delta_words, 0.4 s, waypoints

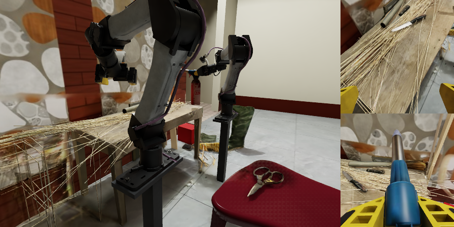R 176 46 1236, -89 29 34, 36 1 93, 30. L -203 62 720, -1 59 81, 100 2 0, 94. Camera 288, 0 25 97, 100 0 0

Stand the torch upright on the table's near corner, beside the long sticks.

R left 2 down 16 near 4 tipaway 1 ccw 2 tipleft 2 close 30 L right 4 down 4 near 3 tipnear 1 tipright 2 open 1
